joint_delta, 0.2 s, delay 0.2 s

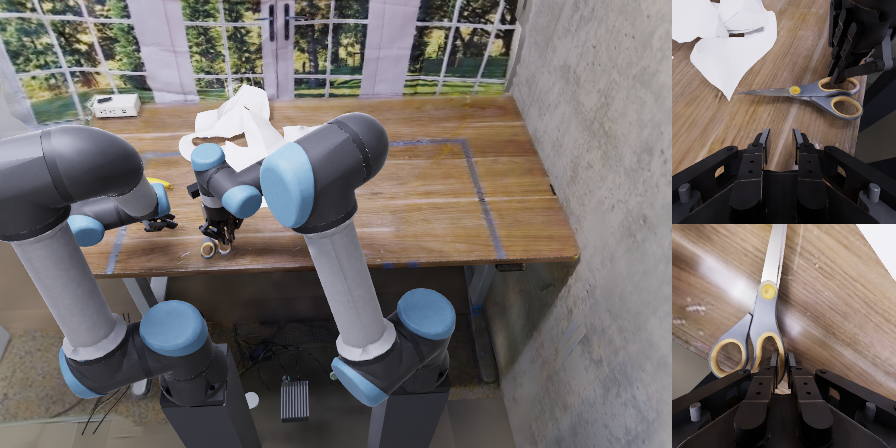R joints -142 -65 108 -133 -90 4, 367 199 50, 0 0 -100, 54 -84 0, 9. L joints -162 -77 133 -148 -131 86, 407 351 85, 22 -61 -76, -94 -35 1, 23. Camera -543 -37 1143, 65 -4 -76, -6 -100 0

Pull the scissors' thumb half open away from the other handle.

R500499500500500500492 L463453636420454527501
